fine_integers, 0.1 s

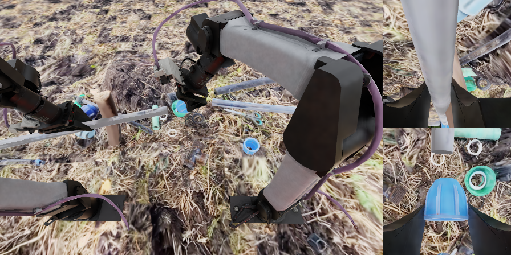R 305 -30 405, -11 58 -80, 97 24 4, 52. L 239 298 363, 5 -20 -98, 99 16 1, 23. Camera -13 -53 818, 48 1 -88, 1 -100 -1
30461,-3035,40511,-15930,-20655,-5691,5177,23875,29755,36263,19253,22625,-1819,2293

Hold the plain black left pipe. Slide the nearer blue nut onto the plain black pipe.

29432,-2049,42125,-15438,-20488,-6181,3616,23597,29641,36162,19392,22587,-2073,1158
